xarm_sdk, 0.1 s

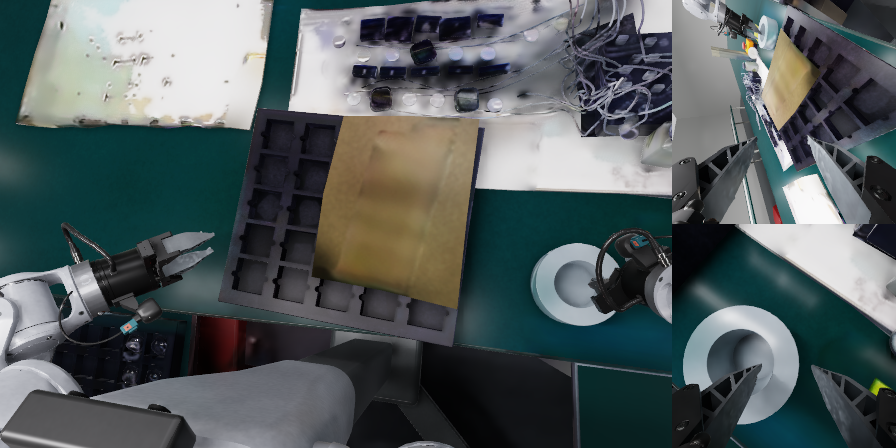R 243 -444 61, 21 15 -97, 59 -81 0, 56. L 222 166 219, 50 -68 -53, -32 42 -85, 59. Camera 166 -196 879, 14 23 -96, 10 -97 -22
right.set_servo_cartesian([243.3, -443.8, 60.6, -179.9, -14.9, 35.8])
right.set_gripper_position(580)
left.set_servo_cartesian([222.3, 165.8, 219.3, -121.9, -0.3, -143.4])
left.set_gripper_position(610)

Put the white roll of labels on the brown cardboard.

right.set_servo_cartesian([243.7, -442.8, 54.8, -179.8, -14.7, 35.9])
left.set_servo_cartesian([222.3, 165.9, 219.2, -122.0, -0.3, -143.3])
left.set_gripper_position(622)
